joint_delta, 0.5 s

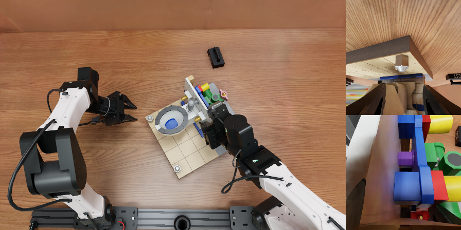R joints 29 64 28 -1 0 1, 293 -85 132, 69 38 -62, 48 -88 0, 56. L joints 7 105 69 -54 43 -88, 332 168 99, 6 -68 -73, 100 8 2, 42. Camera 25 33 888, 36 0 -93, 0 -100 0

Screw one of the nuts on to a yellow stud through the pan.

R500500500500500500494 L496501491502511495501
